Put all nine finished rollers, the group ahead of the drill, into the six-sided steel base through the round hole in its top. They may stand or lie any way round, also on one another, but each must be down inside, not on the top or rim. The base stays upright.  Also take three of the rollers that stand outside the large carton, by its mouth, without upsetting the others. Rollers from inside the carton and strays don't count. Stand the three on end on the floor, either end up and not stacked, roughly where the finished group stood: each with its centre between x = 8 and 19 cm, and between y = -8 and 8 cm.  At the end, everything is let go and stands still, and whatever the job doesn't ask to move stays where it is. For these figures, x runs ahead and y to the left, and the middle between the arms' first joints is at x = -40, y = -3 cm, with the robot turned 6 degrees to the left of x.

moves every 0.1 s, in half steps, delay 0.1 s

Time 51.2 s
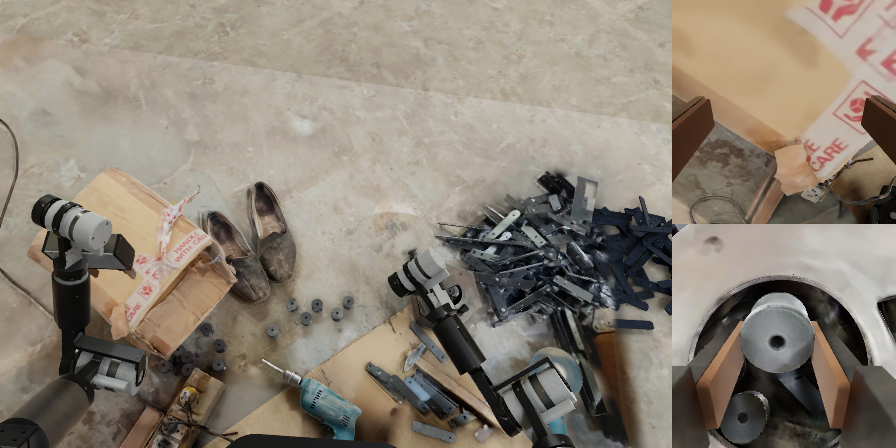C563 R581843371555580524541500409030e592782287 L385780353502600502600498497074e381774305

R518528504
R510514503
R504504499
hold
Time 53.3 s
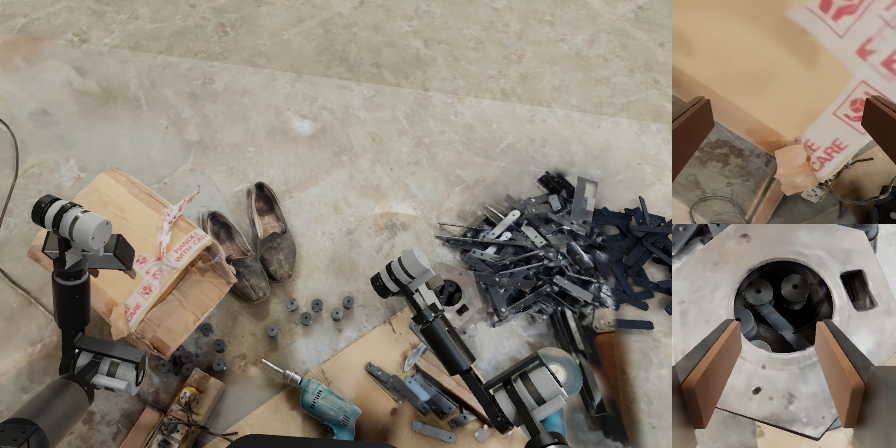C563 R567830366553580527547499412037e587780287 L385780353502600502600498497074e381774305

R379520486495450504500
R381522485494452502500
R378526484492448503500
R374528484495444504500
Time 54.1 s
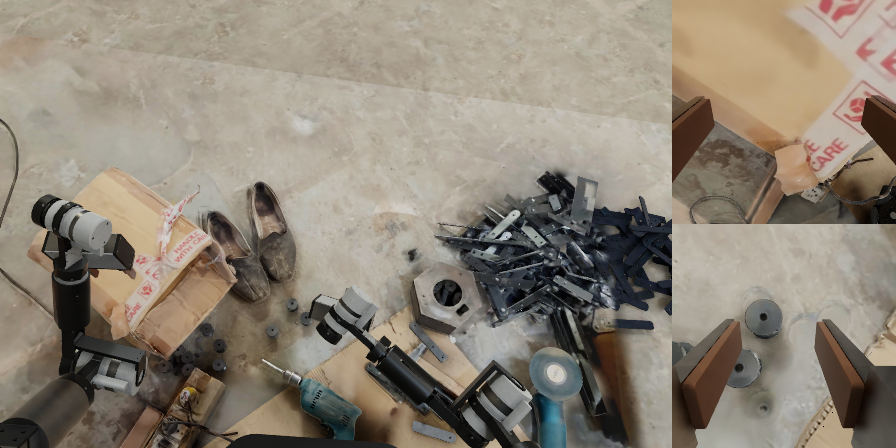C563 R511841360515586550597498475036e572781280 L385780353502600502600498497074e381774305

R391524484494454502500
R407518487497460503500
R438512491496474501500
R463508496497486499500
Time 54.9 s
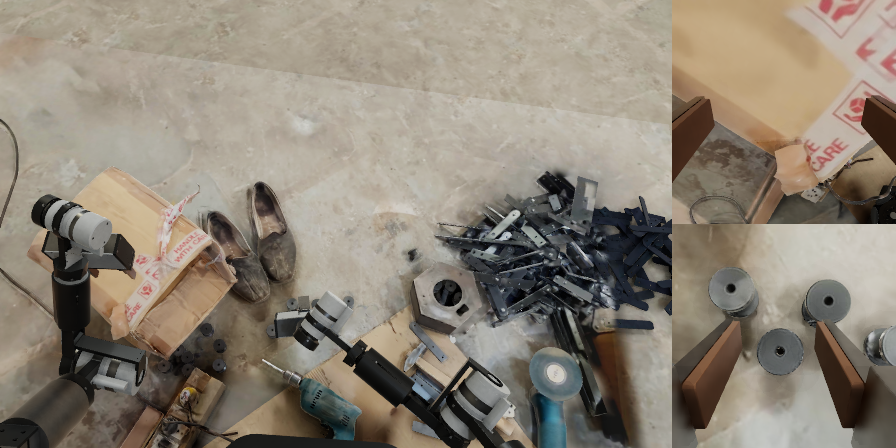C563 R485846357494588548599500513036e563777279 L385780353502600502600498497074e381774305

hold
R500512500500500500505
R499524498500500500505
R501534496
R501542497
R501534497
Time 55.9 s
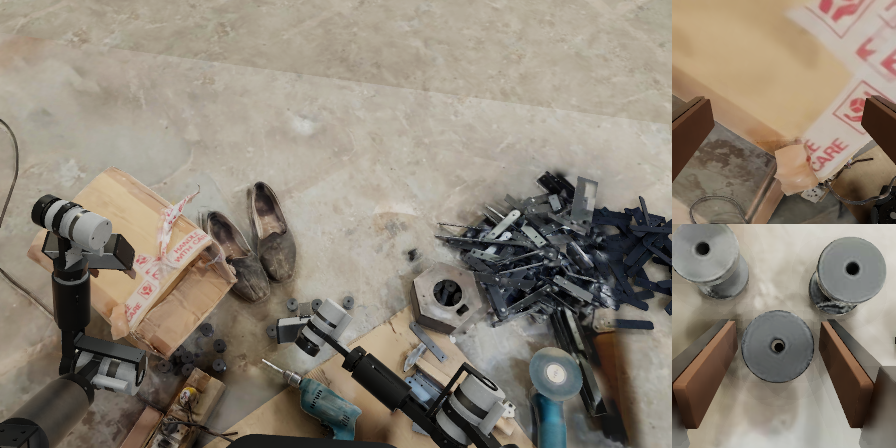C563 R485856356494588548599500513041e561778277 L385780353502600502600498497074e381774305

hold
hold
R500500500500500500479
R500500500500500500479
R500500500500500500491
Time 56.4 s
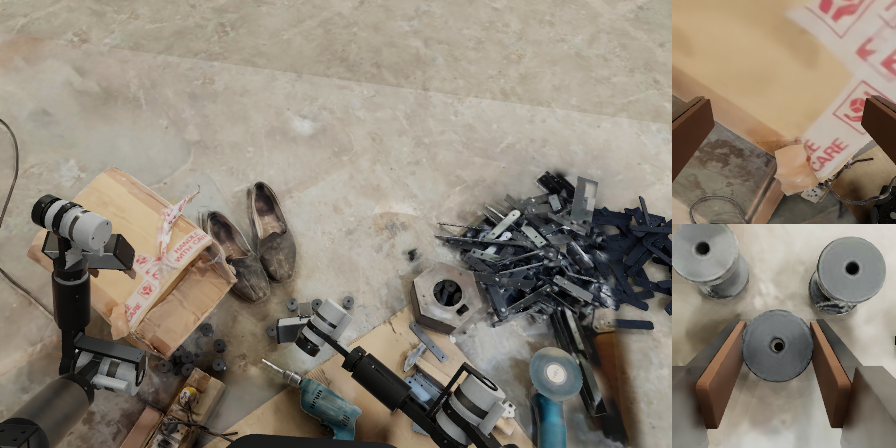C563 R485856356494588548599500513030e561778277 L385780353502600502600498497074e381774305

R500500500500500500491
R500500500500500500491
R500482500
R500462500
R503432503
R508406504
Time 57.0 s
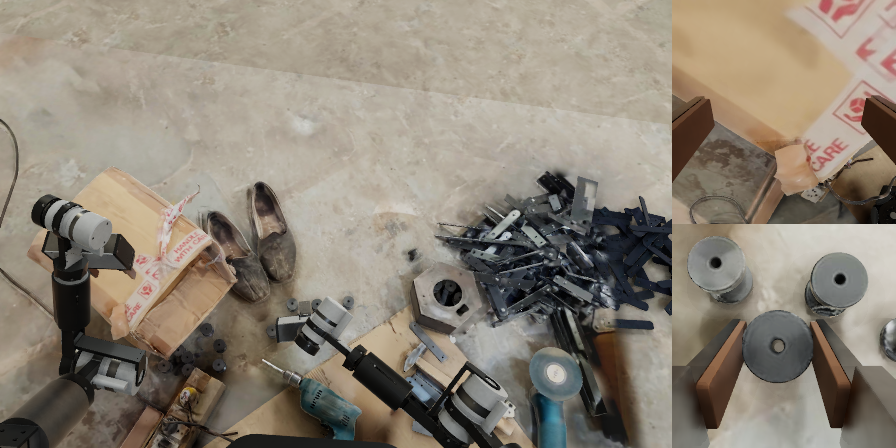C563 R486850356494588547599500513030e563778279 L385780353502600502600498497074e381774305

R539426510492508503490
R570452514485516505490
R601470518483524506490
R621484520479528505490
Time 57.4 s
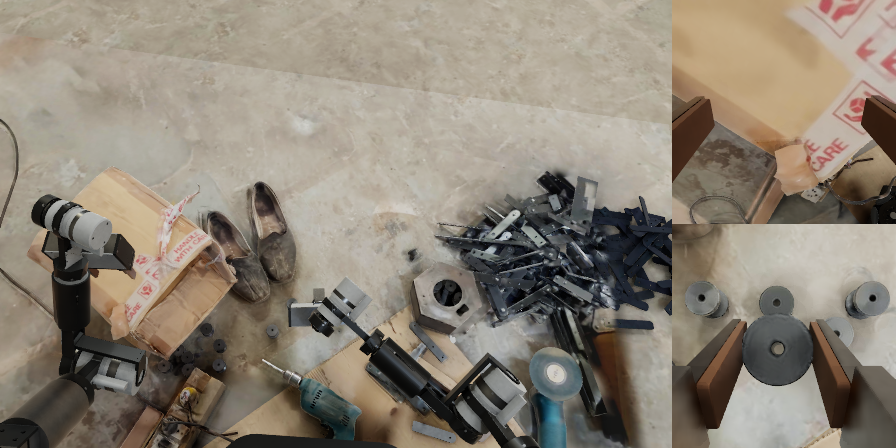C563 R497836357496591541600502504030e571778284 L385780353502600502600498497074e381774305

R625488521479528505490
R626486523479528507490
R626486523477528506490
R626486523479528505490
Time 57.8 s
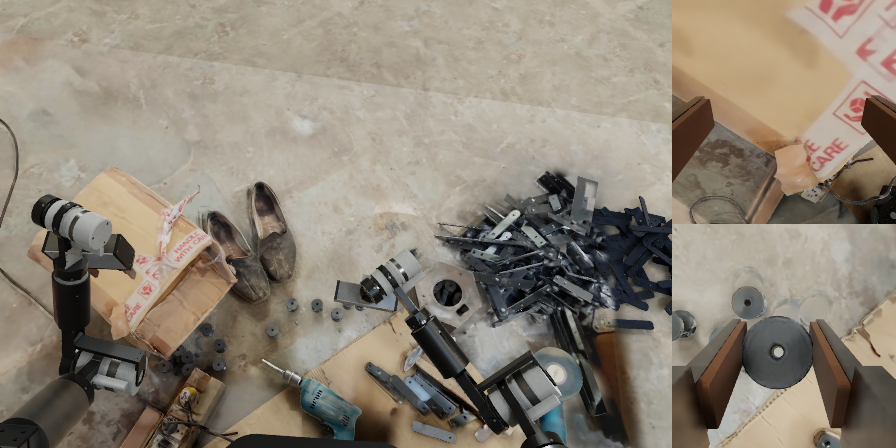C563 R525833361499597524598505481030e586779288 L385780353502600502600498497074e381774305

R625488521479528507490e553496514
R627492520477528506490e549492515
R625498519477528506490
R623498522479526505490
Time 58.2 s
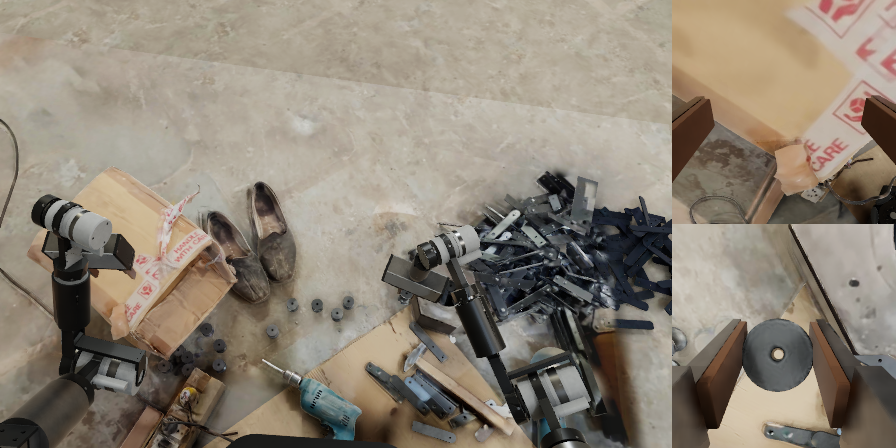C563 R553832365498600506591504460030e598777292 L385780353502600502600498497074e381774305

R608498518482522504490
R590498516485520505490
R561500511491514503490
R538500506494508502490e506492504
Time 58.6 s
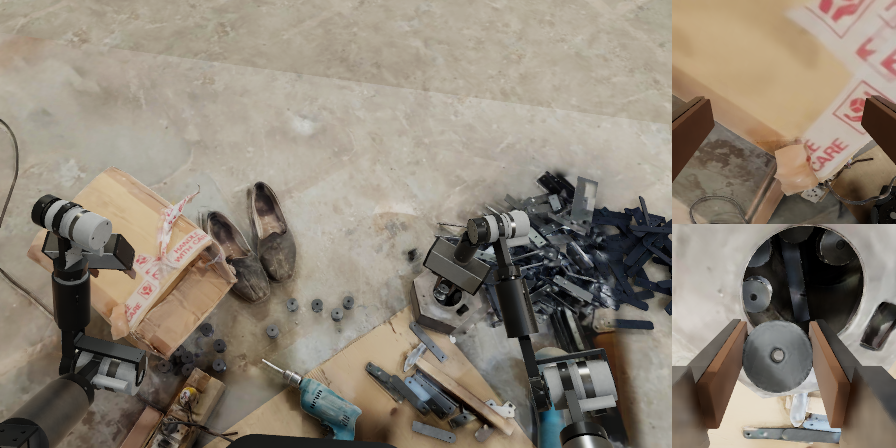C563 R574832369495600494583501445030e608773297 L385780353502600502600498497074e381774305

R518500502e496498501
hold
hold
hold
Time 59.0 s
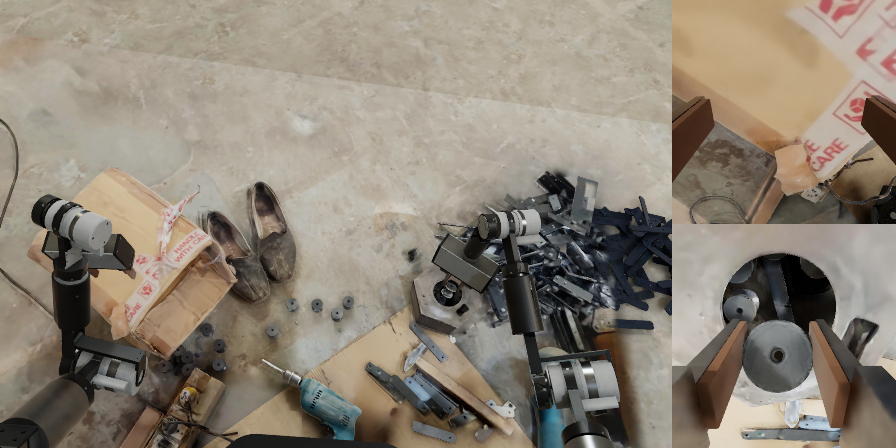C563 R578831369494599492582500443030e609772297 L385780353502600502600498497074e381774305

R497514497
R496526493
R494540489
R492552490
R492552490
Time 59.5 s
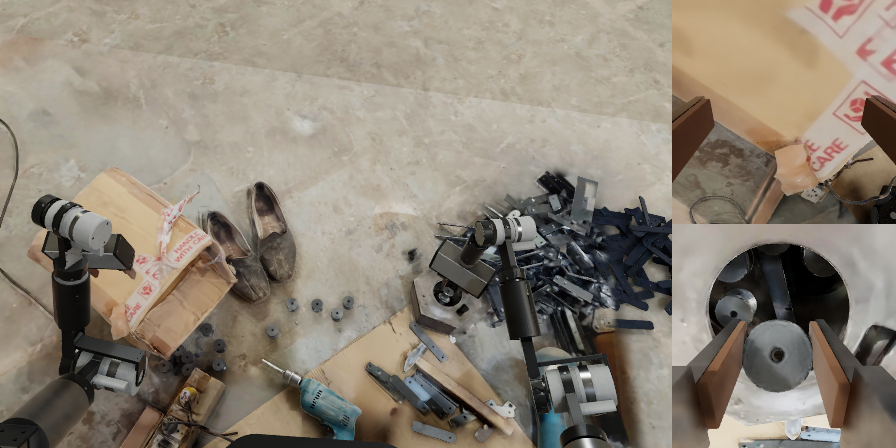C563 R577838368494599492582501443030e608774295 L385780353502600502600498497074e381774305

R494550489
R495538491
R496526493
R499514496
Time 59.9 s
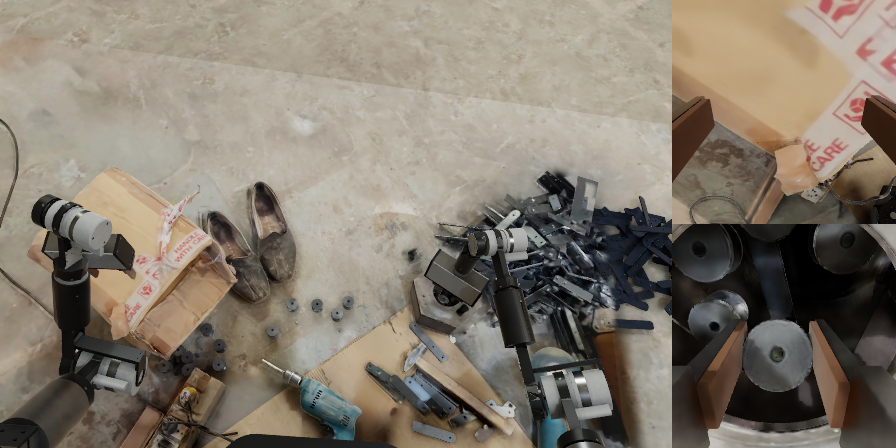C563 R576848366494599492582501443030e607777293 L385780353502600502600498497074e381774305

hold
hold
hold
R500500500499500498514
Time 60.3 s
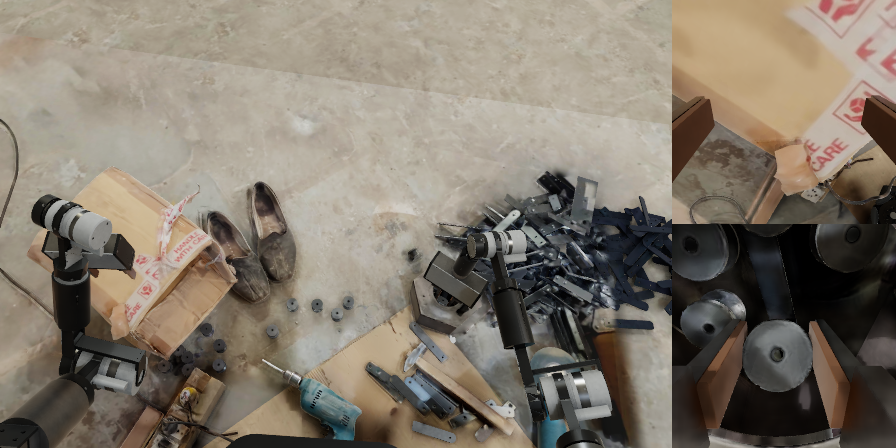C563 R576849366494599492582501443030e606777292 L385780353502600502600498497074e381774305

R500500500499500498507
hold
hold
hold
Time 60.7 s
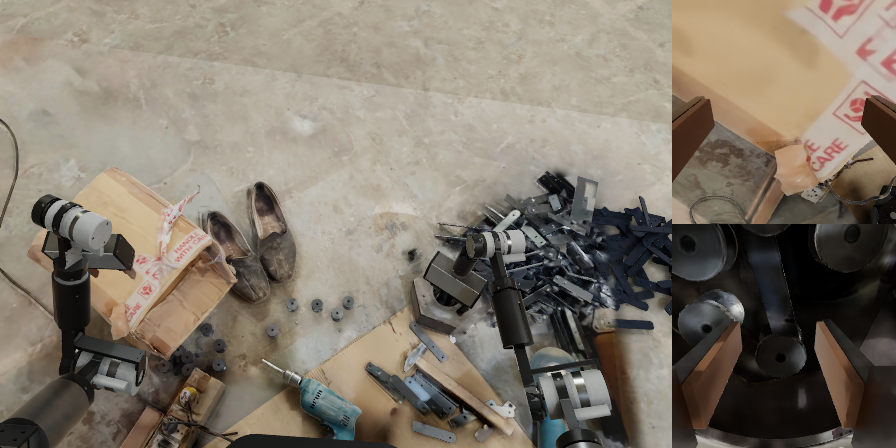C563 R576849366494599492582500443036e606777293 L385780353502600502600498497074e381774305

hold
hold
R501480504
R504460507
R509434514
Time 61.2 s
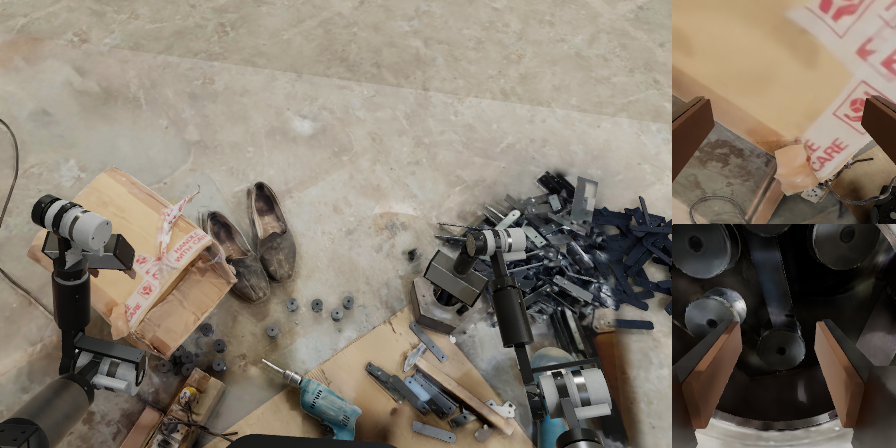C563 R576846366495599491582499443036e606776293 L385780353502600502600498497074e381774305

R510414518
R491432516504494501500
R470456510509488501500
R429486501515474501500
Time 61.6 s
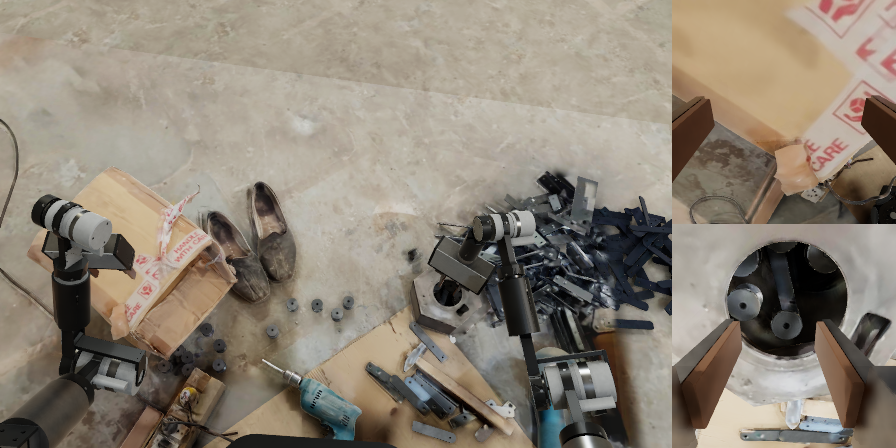C563 R575831369495600493584501445036e606773296 L385780353502600502600498497074e381774305

R393508496521464499500
R377516493521462499500e433528470
R371518493522462501500e428524469
R368522490524458502500
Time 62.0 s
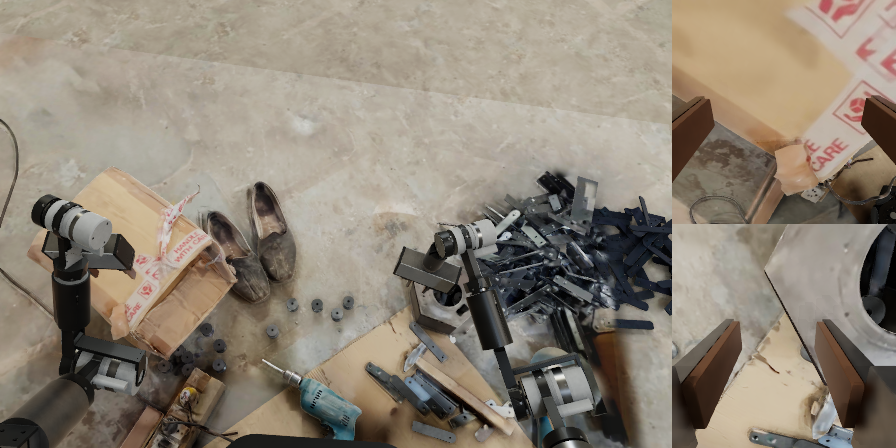C563 R552832369495600508595508470036e596777292 L385780353502600502600498497074e381774305

R372524490525452500500
R372524490525454498500
R370524491523458501500
R370526489523458501500
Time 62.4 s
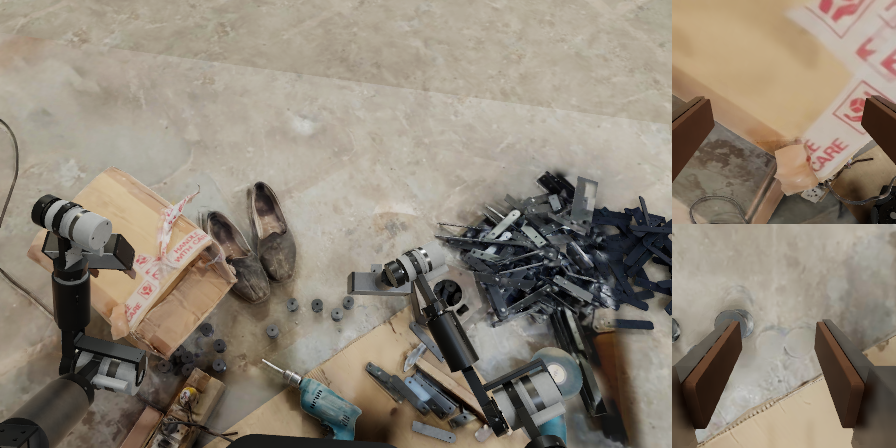C563 R523837368488596525599510506036e584780286 L385780353502600502600498497074e381774305

R372526489523458499500
R372526490523458499500
R372524490523458501500
R391520490519464500500
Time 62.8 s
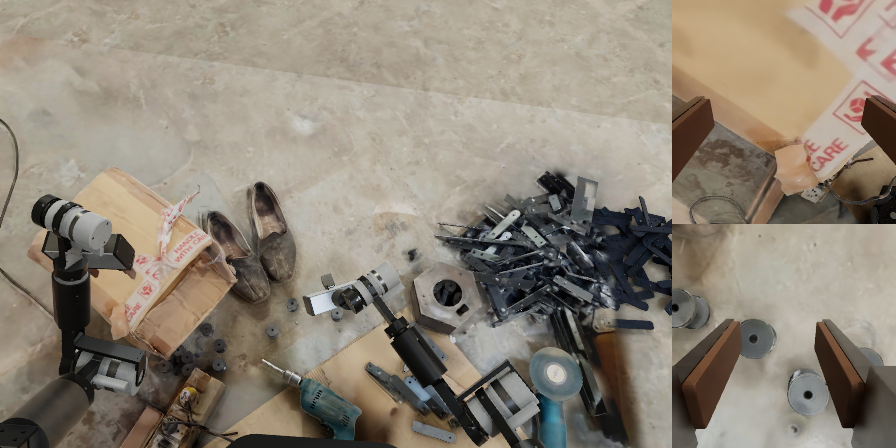C563 R494843367478590537591506540036e573780282 L385780353502600502600498497074e381774305

R409518493516468499500
R435512495513478500500
R461506496506488500500
R482502498502494499500
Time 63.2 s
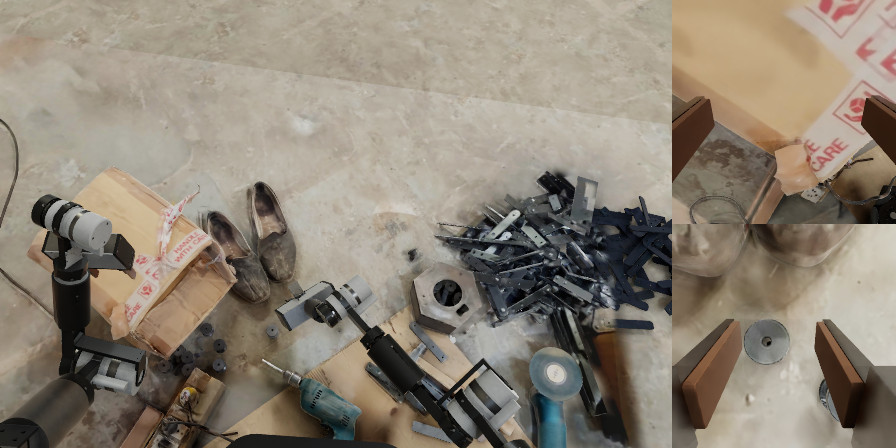C563 R477846366470586542581500558036e565777281 L385780353502600502600498497074e381774305

hold
hold
hold
R500514500500500500505
R499526503500500500505
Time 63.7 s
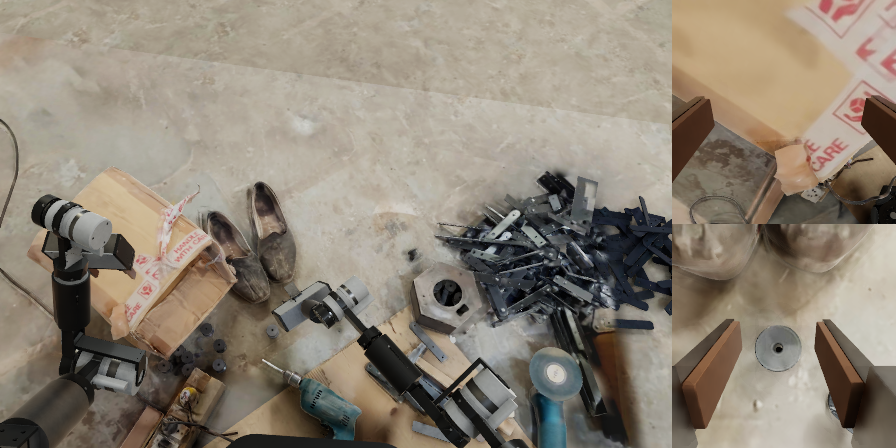C563 R475847366469586542581500559038e563776281 L385780353502600502600498497074e381774305

R498534501
R498540501
R500534500
R499524498
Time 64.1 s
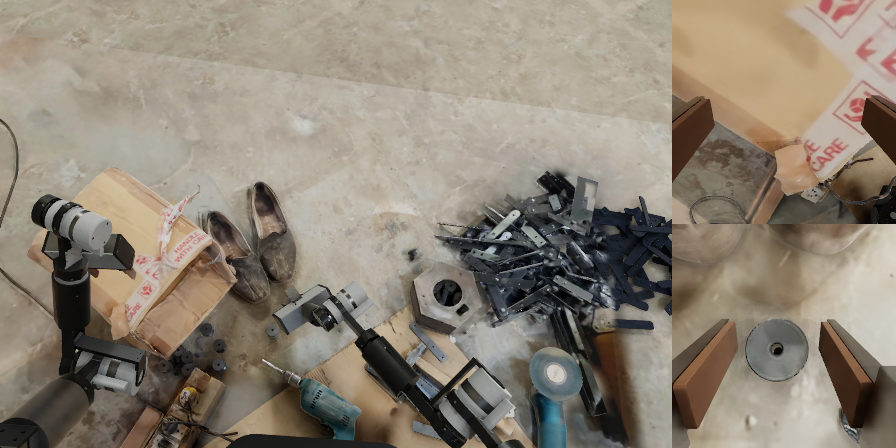C563 R475854366469586542581500559041e561775280 L385780353502600502600498497074e381774305

R499512498
hold
hold
hold
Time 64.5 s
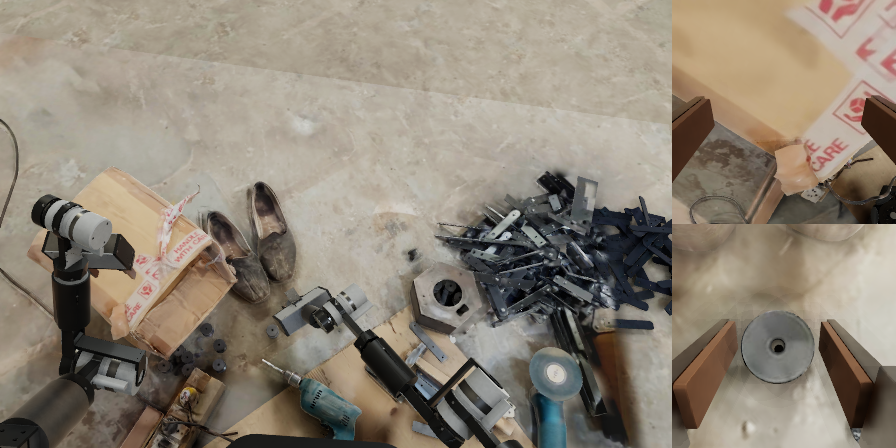C563 R475857366470586542581500559041e560775280 L385780353502600502600498497074e381774305

R500500500501500502480
R500500500501500502480
R502502499500500500491
R500502500500500500491
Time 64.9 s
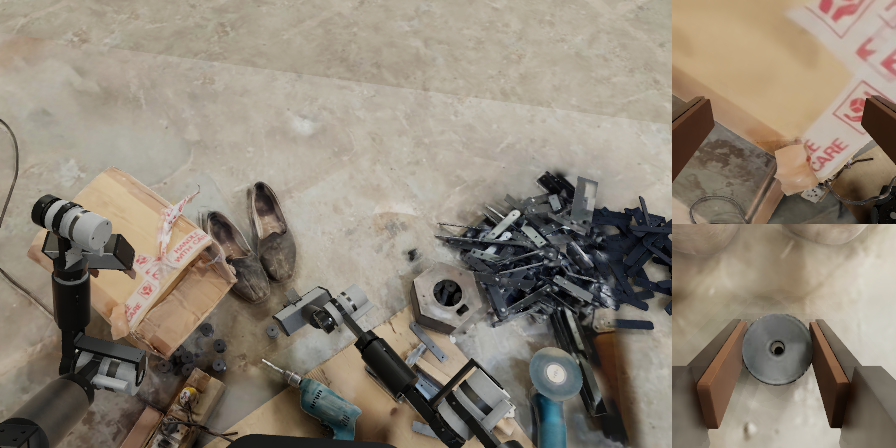C563 R475856366469585542580500559030e561775280 L385780353502600502600498497074e381774305

R500500500500500500491
R502482499
R500466500
R503436501
R507410502
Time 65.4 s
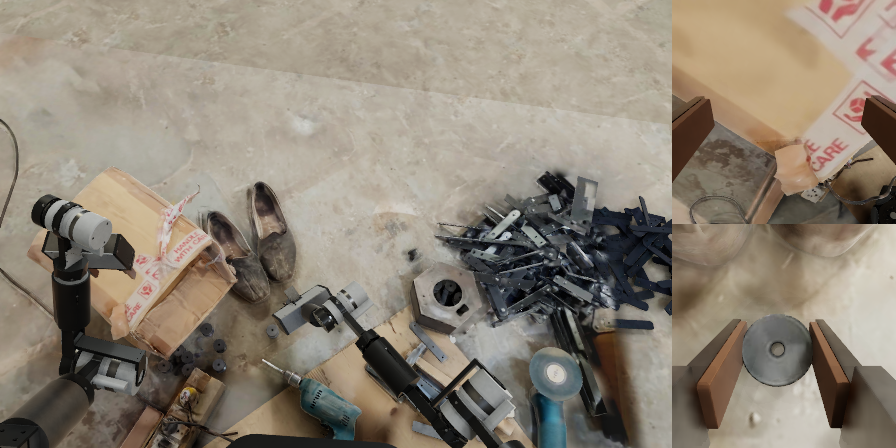C563 R475850365469585542580500560030e563776280 L385780353502600502600498497074e381774305

R535428505496496495490
R561448507493492492490
R592468509490490489490
R616486507487488486490
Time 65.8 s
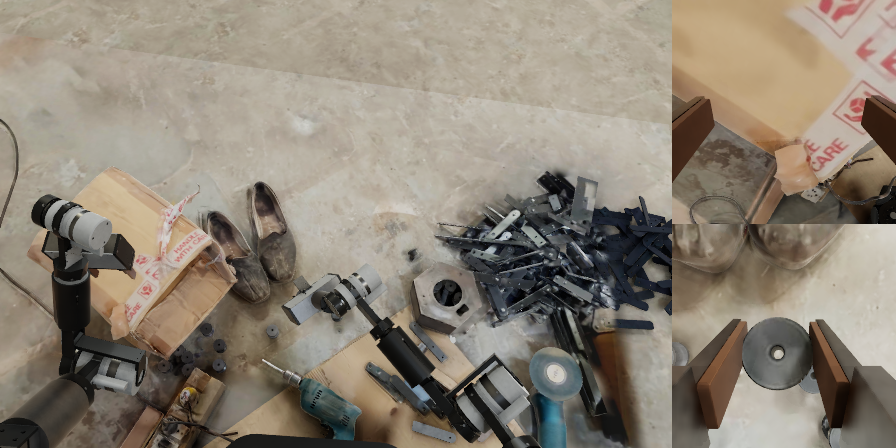C563 R485837365472589536577499563030e571777284 L385780353502600502600498497074e381774305

R623488509486488484490
R623488509486488484490
R621488510487488486490
R623488509486488484490
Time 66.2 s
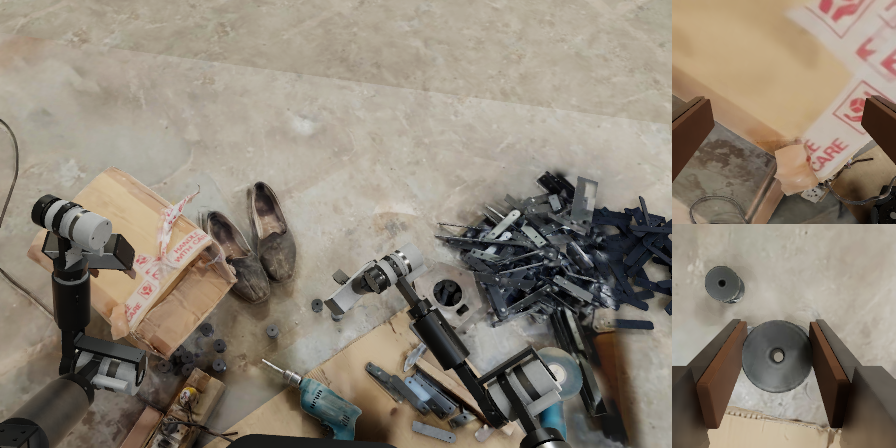C563 R512834366480595523570497571030e586777291 L385780353502600502600498497074e381774305

R623488509486488484490
R623488509486488484490
R623492509486488484490
R623494509486488484490
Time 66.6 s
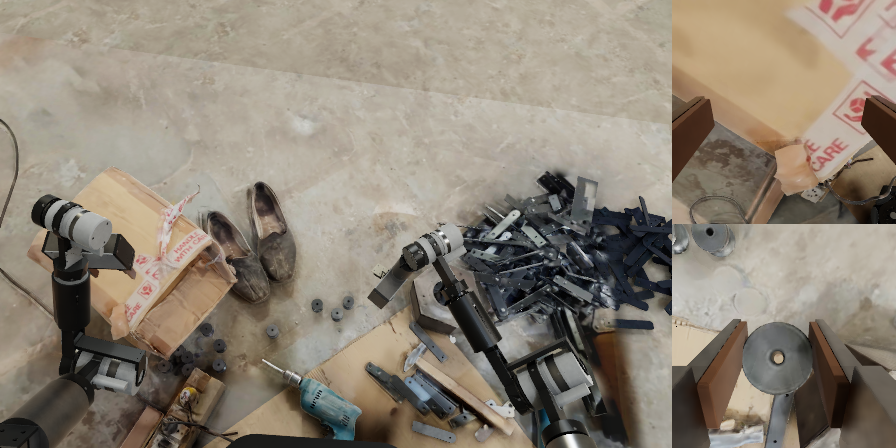C563 R539832367491599510562497578029e599773296 L385780353502600502600498497074e381774305

R623496509486488484490e539488510
R621498508489488485490e536492507
R599500505490490489490
R584500505490492489490
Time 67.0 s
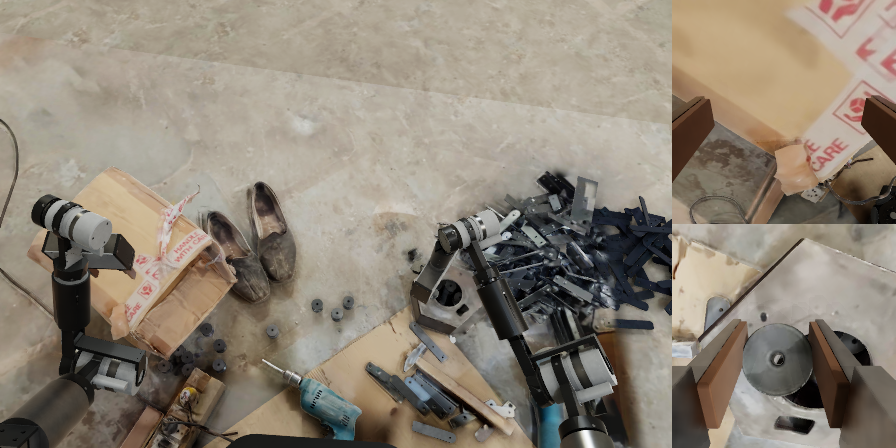C563 R566832368503600500554499584029e608770299 L385780353502600502600498497074e381774305

R558500504493496492490
R535500503496498495490
R517500501e495504497
Re492506494
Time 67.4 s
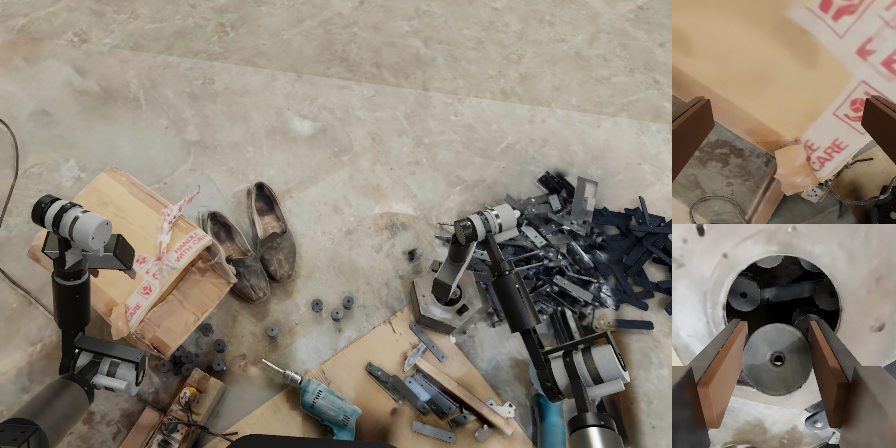C563 R577832369509600495551500586029e612768301 L385780353502600502600498497074e381774305

hold
hold
hold
R502514499
R504528499
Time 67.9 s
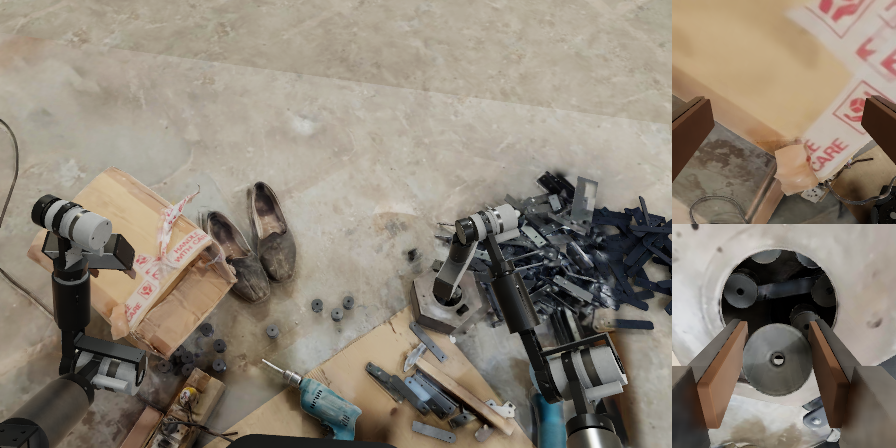C563 R577832369509600495551500586029e611769300 L385780353502600502600498497074e381774305

R507540496
R508550493
R508552493
R508550493
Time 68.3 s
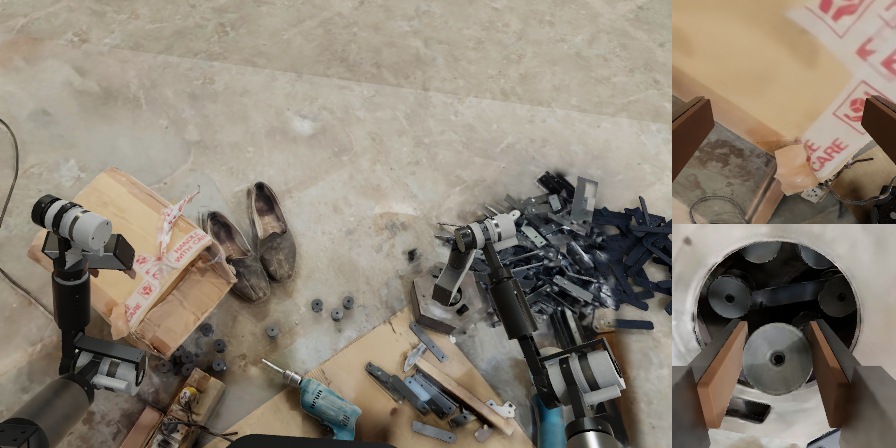C563 R579841369508600495551500586029e611772298 L385780353502600502600498497074e381774305

R506538494e488518483
R505526496e487516486
R501514496
hold
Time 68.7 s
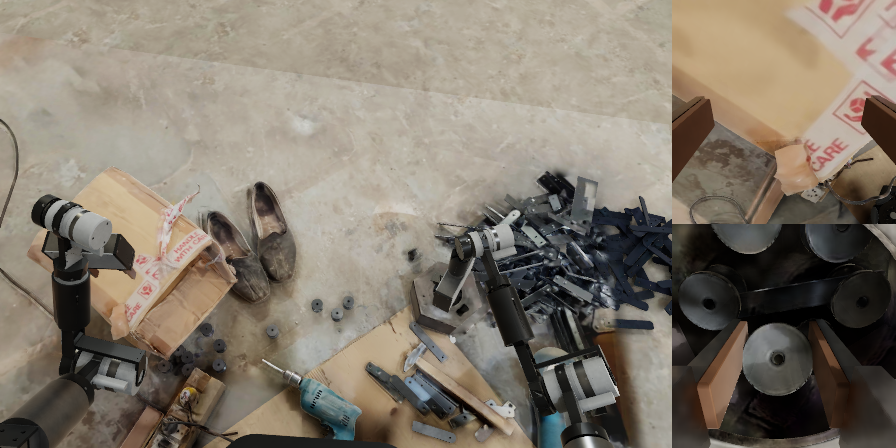C563 R580849368509599495551500586029e609775295 L385780353502600502600498497074e381774305

hold
hold
hold
R501500502500500500514
R501500502500500500507
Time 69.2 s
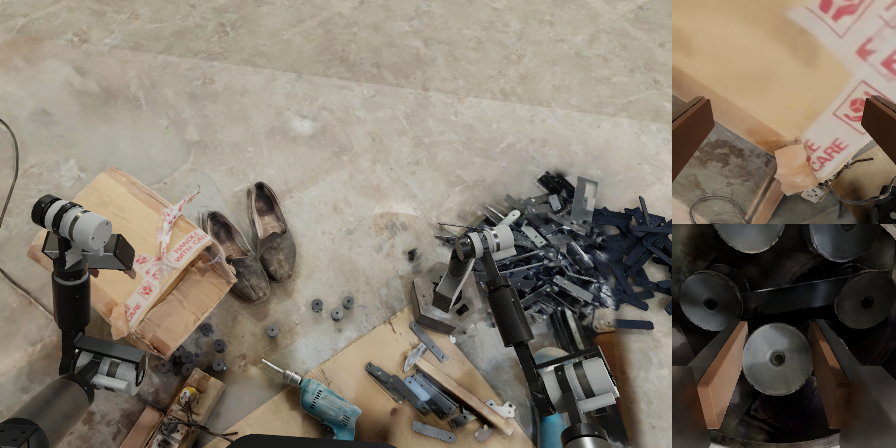C563 R580849367509599495551500586033e609775295 L385780353502600502600498497074e381774305

hold
hold
hold
hold
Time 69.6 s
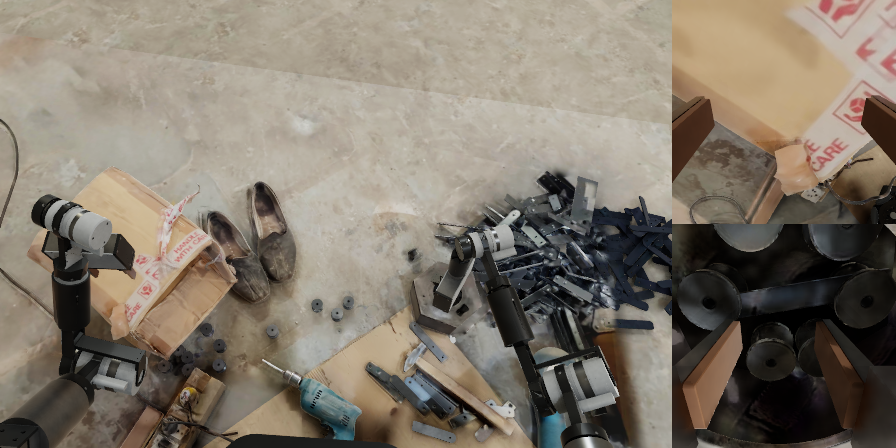C563 R580849367509599495551500586036e609775295 L385780353502600502600498497074e381774305

hold
R496482501
R492462503
R490436508
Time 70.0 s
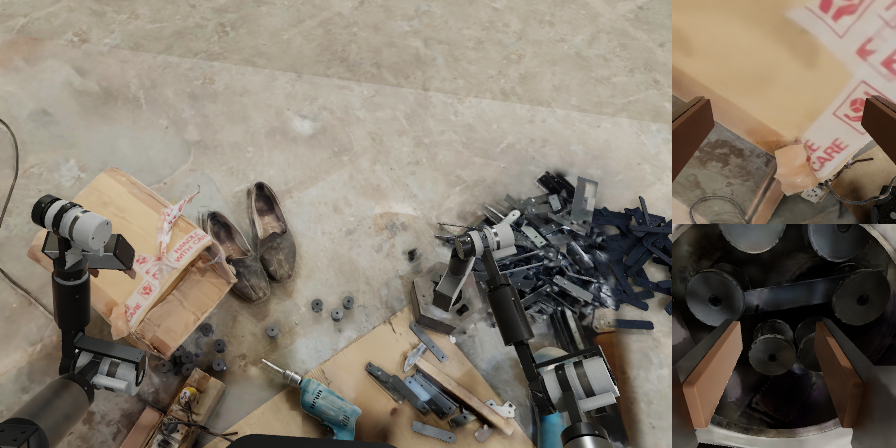C563 R580846367509599495550500586036e609774296 L385780353502600502600498497074e381774305

R487414511
R470432510503502503500
R453454505504502505500
R421484497505504509500e449508492
